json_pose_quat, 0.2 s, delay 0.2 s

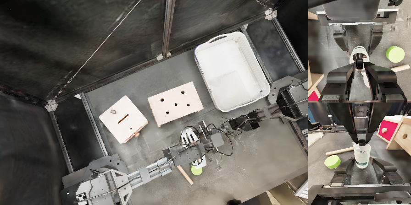R -6 69 37, -2 97 -25, 100 2 0, 46. L -7 77 102, 0 -13 -99, -100 2 0, 14. Camera 77 207 1058, 15 -7 -99, -40 -92 0
{"right": {"position": [-0.006, 0.069, 0.037], "rotation": [0.438, -0.554, -0.564, -0.428], "gripper": 0.046}, "left": {"position": [-0.007, 0.077, 0.102], "rotation": [0.047, 0.700, -0.711, 0.047], "gripper": 0.014}}

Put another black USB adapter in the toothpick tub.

{"right": {"position": [-0.006, 0.067, 0.035], "rotation": [0.433, -0.559, -0.566, -0.425], "gripper": 0.001}, "left": {"position": [-0.011, 0.075, 0.094], "rotation": [0.050, 0.695, -0.716, 0.049], "gripper": 0.000}}
